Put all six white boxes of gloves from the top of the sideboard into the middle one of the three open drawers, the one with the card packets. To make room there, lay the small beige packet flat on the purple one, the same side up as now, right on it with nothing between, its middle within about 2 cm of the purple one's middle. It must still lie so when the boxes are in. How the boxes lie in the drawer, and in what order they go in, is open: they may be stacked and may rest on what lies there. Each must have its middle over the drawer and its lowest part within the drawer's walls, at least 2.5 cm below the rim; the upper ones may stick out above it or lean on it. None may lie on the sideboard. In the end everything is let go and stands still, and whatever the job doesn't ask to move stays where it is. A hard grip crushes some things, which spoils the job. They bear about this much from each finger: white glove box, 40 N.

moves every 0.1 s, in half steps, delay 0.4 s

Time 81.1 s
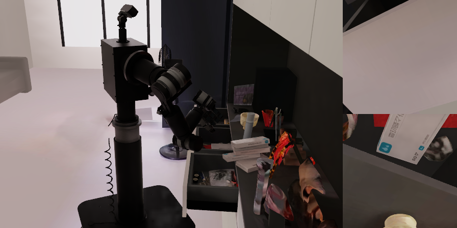C520 R562688732564572475456508411114e512668635 L511720847573530562564504423114e421672825 E500545

R495442378494484493500
R498442377496482494500
R504448378496482494500
R510452378494484493500
R523466379495484491500
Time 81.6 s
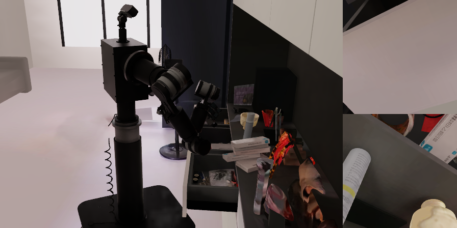C520 R560670706569569478467504406114e522668626 L511720847573530562564504423114e421672825 E500545

R533476381496486490500
R538490386493488491500
R543500392493488491500
R545506398495492491500
R544508401495492491500
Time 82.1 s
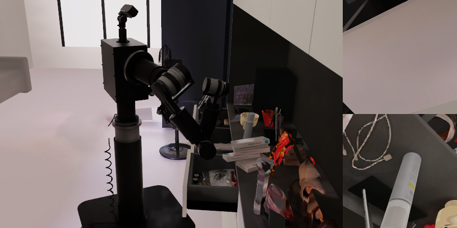C520 R563657671577563488483502402114e535662607 L511720847573530562564504423114e421672825 E500545

R532506424496494494500
R523504447497496497500
R511504474
R503502493e498496484
Re498496488
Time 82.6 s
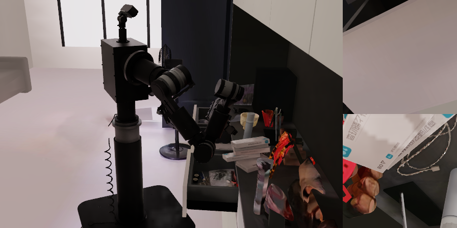C520 R574657644583556492491498400114e536657589 L511720847573530562564504423114e421672825 E500545

hold
hold
hold
R509512499
R518522499
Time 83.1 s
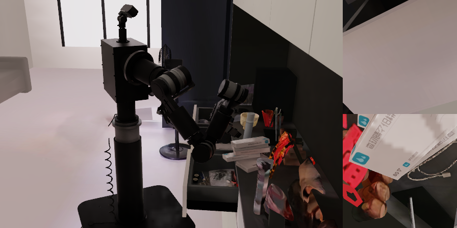C520 R576657639583555492493497400114e536655584 L511720847573530562564504423114e421672825 E500545

R522536494498502499500
R525546493
R518542493e481508490
R511534494e483504484
R504520500499500502486
R500512504499500502486
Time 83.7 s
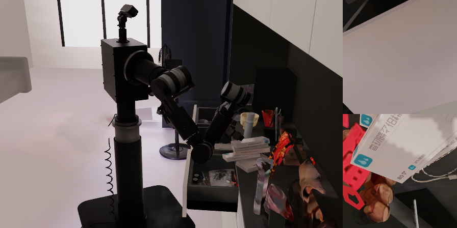C520 R581662639584553492492497400114e534657585 L511720847573530562564504423114e421672825 E500545

R500508506500500500492
R500506506500502500487
R500504504500502500460
R500502500500500500460
hold
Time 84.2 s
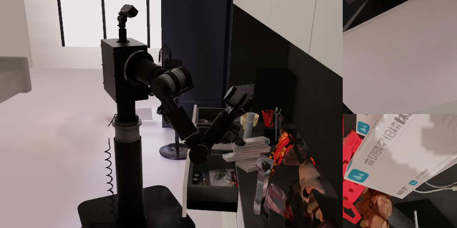C520 R582669638584554492492496400094e531658584 L511720847573530562564504423114e421672825 E500545

R500500500500500500494
hold
hold
hold
hold
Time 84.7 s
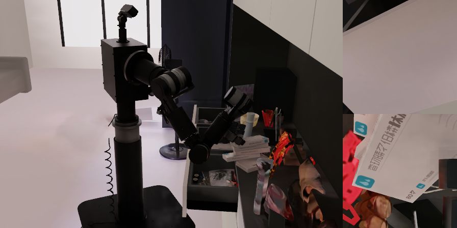C520 R582669639583554491492496400048e531658585 L511720847573530562564504423114e421672825 E500545

hold
R497488503
R493476506502500501500
R481464503509498504500
R470458500517498507500
R470466498515500506500
R475476498513500505500
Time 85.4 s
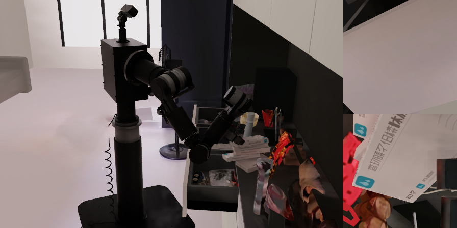C520 R581668639583555491491496400047e531658585 L511720847573530562564504423114e421672825 E500545

R487488499507498503500
R496498500
hold
hold
hold
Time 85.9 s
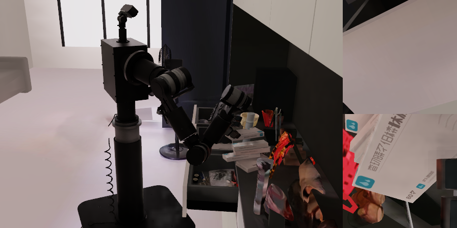C520 R576659639580559498492507401047e531658584 L511720847573530562564504423114e421672825 E500545

R490500518
R478500536499498502500
R456498568500494504500
R442498591502492505500
R434500609504494506500
R433502617503496508500
R443510626503504508500
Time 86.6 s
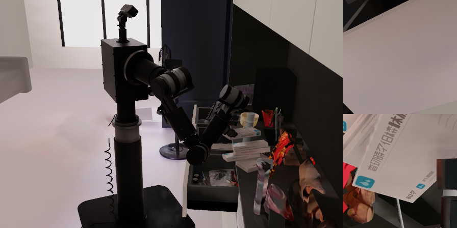C520 R571659645579561499493506400047e530659586 L511720847573530562564504423114e421672825 E500545

R454516630502510510500e484524580
R466524633502516510500e472524586
R475532633501522509500
R478534634501524509500
R480532635502524510500
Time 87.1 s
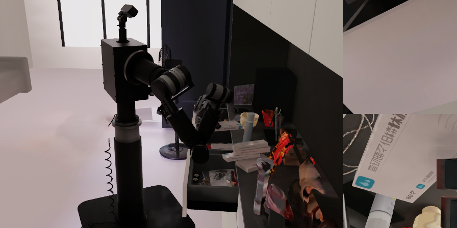C520 R555661674574567501494508401047e528665602 L511720847573530562564504423114e421672825 E500545

R481532633502524510500
R483532634501524507500
R487546623501522507500
R493558610501520507500
R502574577498516504500
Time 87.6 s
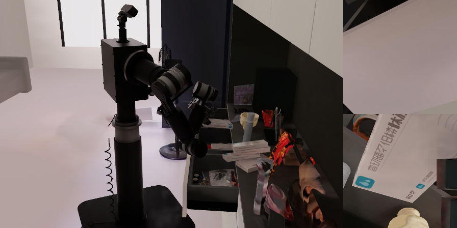C520 R549670709567573487473507404047e517669625 L511720847573530562564504423114e421672825 E500545

R511584552498510499500
R515590530
R516590518498504499500
R527580509497502497500
R534574506499500493500
